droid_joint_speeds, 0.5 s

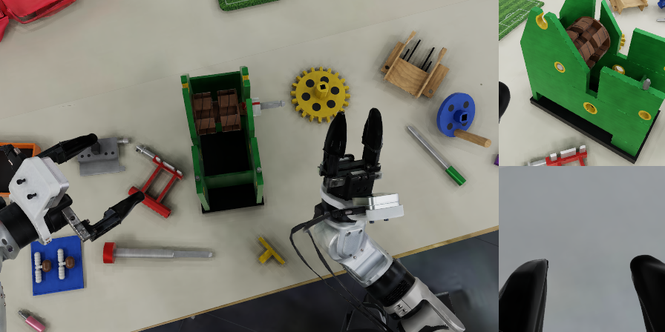R joints -24 -19 23 -7 7 -40 -43, 317 -147 249, 69 -24 69, -4 -96 -29, 40. L joints -73 87 -55 15 -76 12 -61, 341 151 229, 39 -86 -32, -91 -41 0, 81. Camera 149 32 835, 24 -7 -97, -27 -96 0

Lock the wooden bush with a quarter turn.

[0.03, -0.33, -0.04, 0.21, -0.20, -0.07, 0.19, 0.49, 0.00, 0.00, 0.00, 0.00, 0.00, 0.00, 0.00, 0.00]
